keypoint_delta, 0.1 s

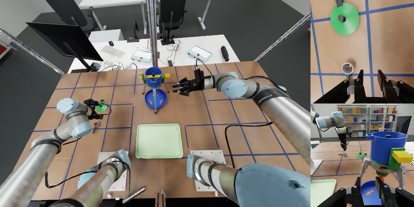R 101 504 333, -94 34 5, 5 0 100, 32. L -495 672 181, -15 99 6, 99 15 -5, 31. Camera 813, -5 91 41, 100 5 0

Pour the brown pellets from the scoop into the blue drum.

R500500500500500504499500495 L405544438533498486523509489
